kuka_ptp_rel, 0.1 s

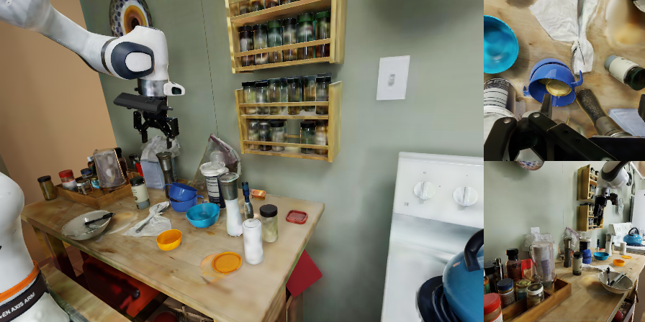R joints 8 -16 -5 -135 14 120 -20, 460 69 275, 1 22 -97, -26 94 21, 87. Camera -53 -612 467, 78 54 -32, 54 -84 -9

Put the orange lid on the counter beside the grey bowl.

PTP_REL {A1 -0.86, A2 -0.38, A3 -0.89, A4 -1.92, A5 -0.40, A6 1.20, A7 -0.53}
GRIP(87.6)
